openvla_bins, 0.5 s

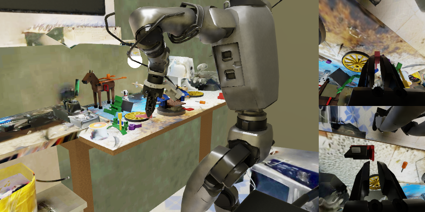R 277 -91 1123, -3 97 26, -52 21 -83, 14. L -32 24 820, -18 94 31, -13 29 -95, 9. Camera 302, 0 -96 -29

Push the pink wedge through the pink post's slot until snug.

128 128 128 128 128 128 47 131 106 131 129 137 129 0
